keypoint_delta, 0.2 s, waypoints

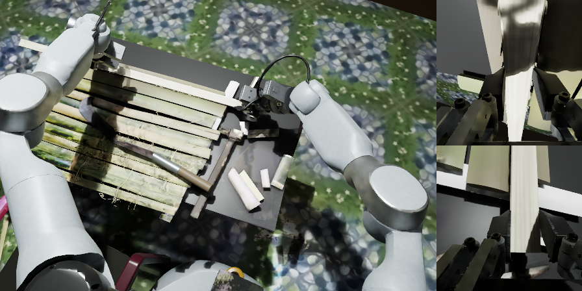R 63 912 541, -59 71 38, 29 -25 92, 28. L -434 899 698, -33 88 35, -29 25 -92, 28. Camera 914, 0 92 39, 100 0 0

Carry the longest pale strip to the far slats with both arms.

R499499500508491527492505476 L499500501507493525490507474
